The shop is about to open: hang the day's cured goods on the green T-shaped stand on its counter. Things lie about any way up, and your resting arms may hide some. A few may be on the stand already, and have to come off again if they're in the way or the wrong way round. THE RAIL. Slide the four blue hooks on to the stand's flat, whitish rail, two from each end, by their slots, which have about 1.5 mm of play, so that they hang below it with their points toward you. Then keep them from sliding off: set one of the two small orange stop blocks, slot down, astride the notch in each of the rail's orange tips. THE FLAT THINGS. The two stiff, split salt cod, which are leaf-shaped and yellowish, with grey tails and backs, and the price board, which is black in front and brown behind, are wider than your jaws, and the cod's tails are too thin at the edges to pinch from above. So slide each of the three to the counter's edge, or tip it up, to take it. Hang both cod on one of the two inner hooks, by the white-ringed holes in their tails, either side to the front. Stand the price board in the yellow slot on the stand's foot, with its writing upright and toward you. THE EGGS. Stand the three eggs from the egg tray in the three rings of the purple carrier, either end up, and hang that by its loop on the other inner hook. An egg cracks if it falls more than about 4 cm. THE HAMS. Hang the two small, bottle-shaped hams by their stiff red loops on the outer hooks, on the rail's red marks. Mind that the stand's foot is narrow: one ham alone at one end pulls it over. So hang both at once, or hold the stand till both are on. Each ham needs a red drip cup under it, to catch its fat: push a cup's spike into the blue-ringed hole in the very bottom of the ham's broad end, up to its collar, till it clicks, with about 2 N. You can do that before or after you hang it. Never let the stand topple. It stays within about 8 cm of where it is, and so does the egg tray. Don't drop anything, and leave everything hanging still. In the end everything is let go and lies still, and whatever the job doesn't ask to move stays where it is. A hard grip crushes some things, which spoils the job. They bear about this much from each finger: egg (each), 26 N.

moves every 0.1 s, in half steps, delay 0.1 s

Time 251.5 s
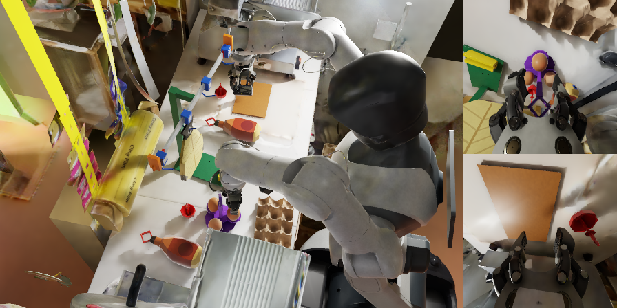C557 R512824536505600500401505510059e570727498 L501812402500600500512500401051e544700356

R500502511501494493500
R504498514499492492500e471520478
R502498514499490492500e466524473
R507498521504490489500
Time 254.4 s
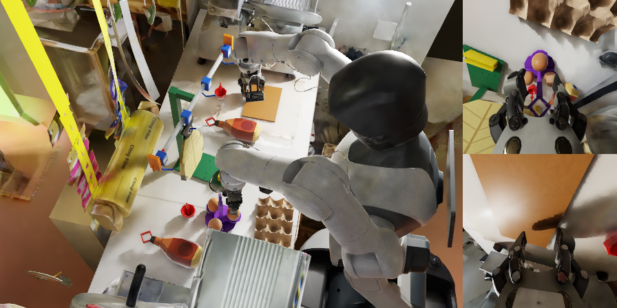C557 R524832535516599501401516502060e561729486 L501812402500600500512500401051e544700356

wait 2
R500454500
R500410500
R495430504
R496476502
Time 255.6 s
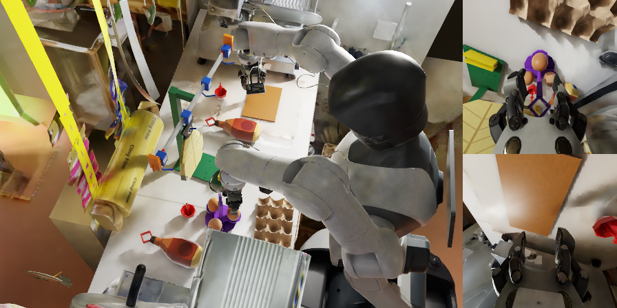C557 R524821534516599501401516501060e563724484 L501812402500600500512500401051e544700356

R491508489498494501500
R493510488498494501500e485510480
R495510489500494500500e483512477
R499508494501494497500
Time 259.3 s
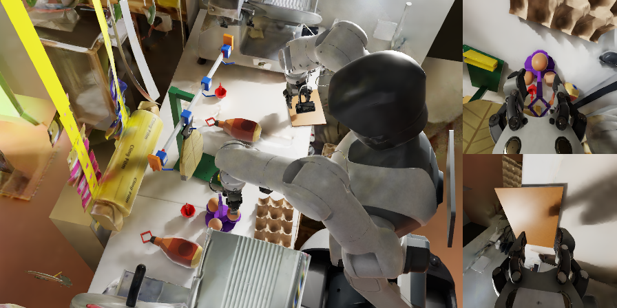C557 R566824515517599500402517494060e574705465 L501812402500600500512500401051e544700356

hold
Re507496506
Re507496506
hold
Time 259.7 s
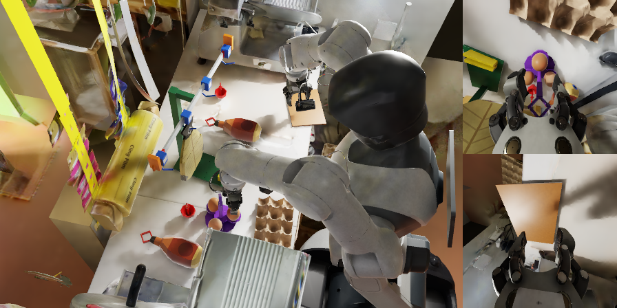C557 R565822516517599501402517495060e576703465 L501812402500600500512500401051e544700356

hold
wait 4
R512500497496506500500e504498509
R546506486482526499500e512498532
R585510470464554498500e523498564
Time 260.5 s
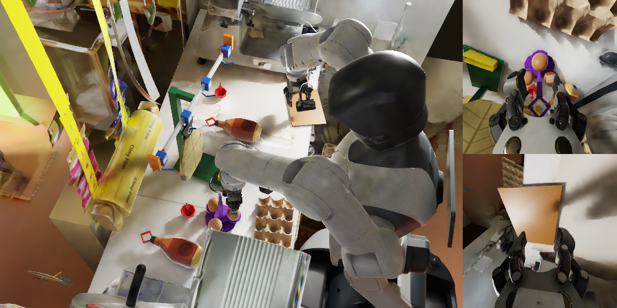C557 R567823514517599496401517498060e577703467 L501812402500600500512500401051e544700356

R609512446449578498500e536502593
R609508424437594501500e551508611
R593500407430606504500e561520620
R566490406427612508500e569532618
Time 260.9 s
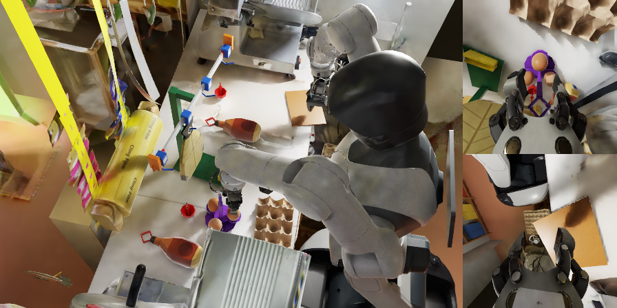C557 R587823501501588453414525545060e585704485 L501812402500600500512500401051e544700356

R539480420430612509500e575542611
R522478445435604506500e573548597
R512480468448592505500e565548579
R509488485462572503500e551540556
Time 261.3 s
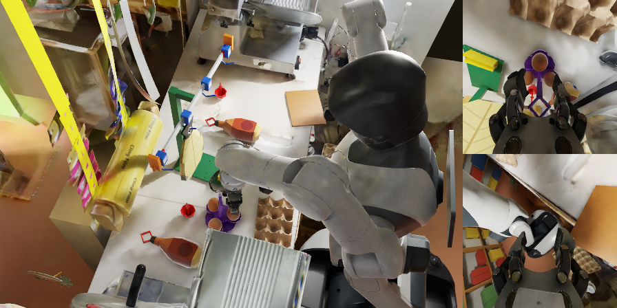C557 R593819487450557435461552576060e598712505 L501812402500600500512500401051e544700356

R507494495477542501500e532526534
R504498498491516500500e513512514
hold
hold
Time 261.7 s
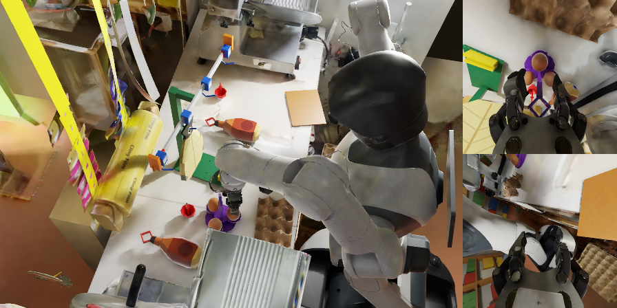C557 R594817486434547442480563575060e604717512 L501812402500600500512500401051e544700356

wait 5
R501502497498498501500e502506506
R501508487498492505500e504516514
R503516472497482512500e506530524
R506524458493472518500e509546535
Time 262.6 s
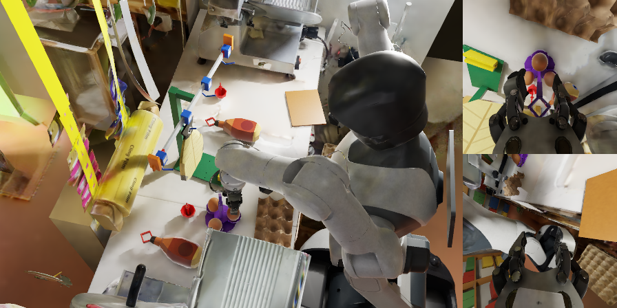C557 R594818484435546440475562574060e604719513 L501812402500600500512500401051e544700356

R506528449492468527500e514560542
R503530442492466536500e519572544
R503532437492466543500e528582544
R501532438495468553500e538590542
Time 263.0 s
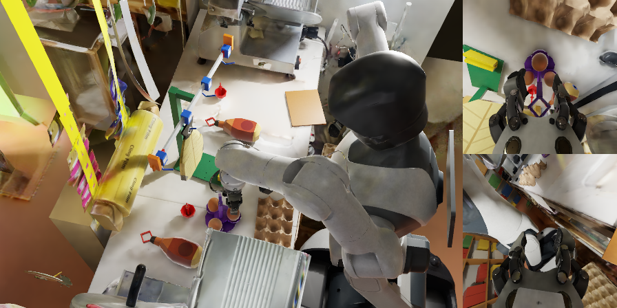C557 R596823473443529423445556562060e608731521 L501812402500600500512500401051e544700356

R498532440497474563500e549598538
R492532447499482568500e561602530
R487534455503492573500e572602519
R482536469511502576500e582598508
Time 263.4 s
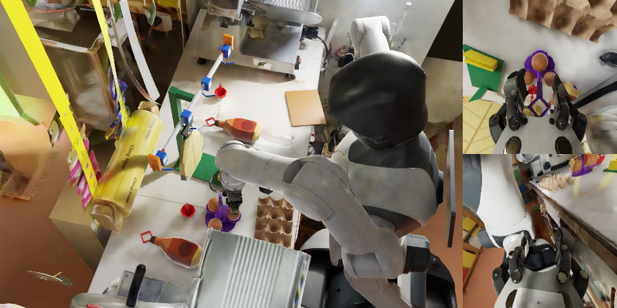C557 R596830461451504413415521549060e618749528 L501812402500600500512500401051e544700356

R479538483518510575500e592590495
R478538501526518574500e597580482
R482540519533524571500e601568471
R485542535537528565500e601558461
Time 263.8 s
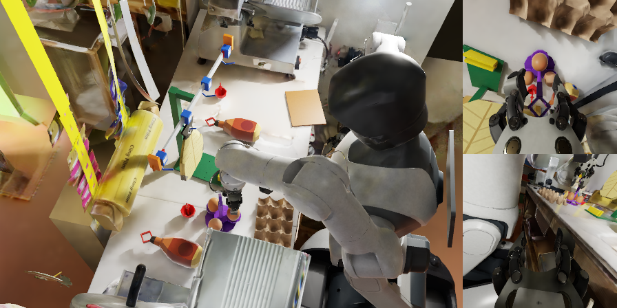C557 R593837459448490415422465552060e636766526 L501812402500600500512500401051e544700356

R498544551542532556500e606544452
R513544564547536547500e601528445
R524542570549532538500e589514444
R534538573548530529500e580506443
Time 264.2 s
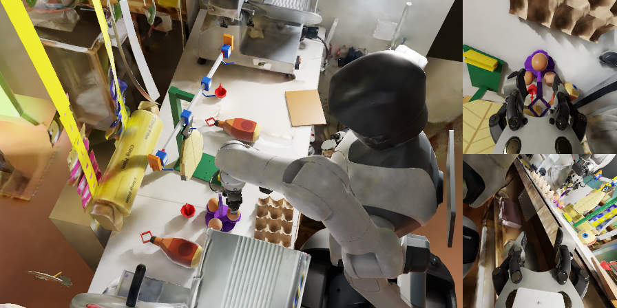C557 R593845468436492424455423546060e655774517 L501812402500600500512500401051e544700356

R541530569545526522500e570498445
R545524563541522515500e557494451
R544518555535518511500e545492458
R535514541525514507500e532494469
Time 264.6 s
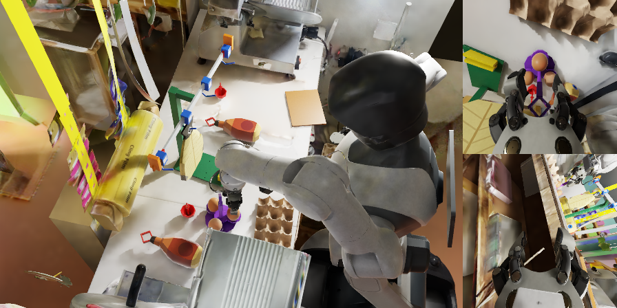C557 R601851481425503434475406524060e667774508 L501812402500600500512500401051e544700356

R522508525514508503500e518496481
R509504511506504499500e508498492
R502502506
hold
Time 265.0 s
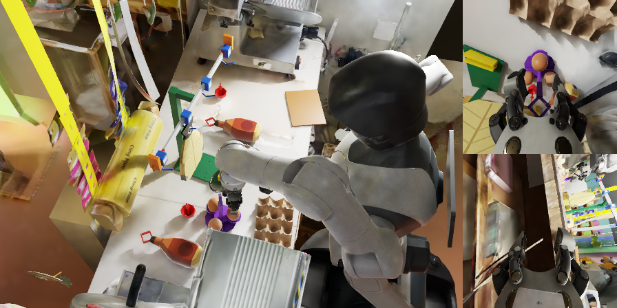C557 R605853485422507438478404517060e671774504 L501812402500600500512500401051e544700356

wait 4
R482496538508510508500e508512488
R450484620526534524500e522538460
R440464683537554534500e529558437
R464460658528550529500e522554445
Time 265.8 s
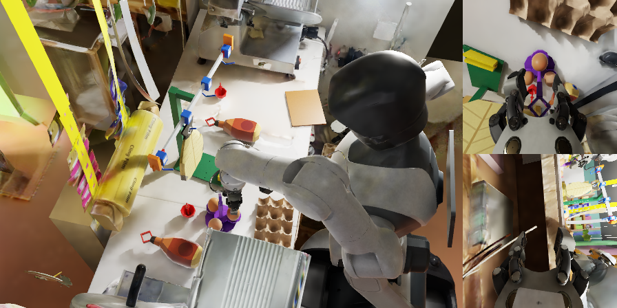C557 R599850500413505452490401508060e674777500 L501812402500600500512500401051e544700356

R489478575511526515500e510528472
R498496516502506504500
hold
hold
